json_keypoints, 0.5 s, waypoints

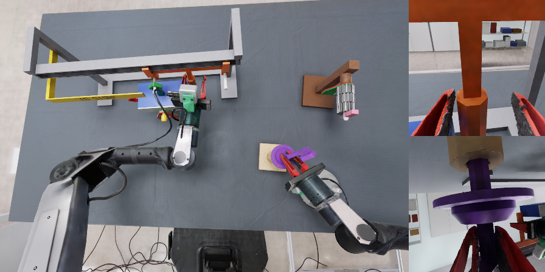R 325 -208 151, 78 43 -45, -44 89 10, 13. L 548 52 196, 99 -13 -6, -13 -99 -3, 50. Camera 304 -8 717, 15 7 -99, -2 -100 -7
{"right": {"points": [230.8, -260.1, 204.7, 331.8, -222.5, 149.5, 317.6, -193.4, 152.8]}, "left": {"points": [429.4, 67.2, 203.2, 543.5, 16.8, 194.7, 552.8, 86.5, 196.8]}}

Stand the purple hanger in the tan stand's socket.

{"right": {"points": [230.3, -260.0, 176.9, 328.2, -217.1, 121.5, 319.5, -199.2, 123.6]}, "left": {"points": [429.3, 67.1, 203.2, 543.5, 16.6, 194.7, 552.8, 86.6, 196.8]}}
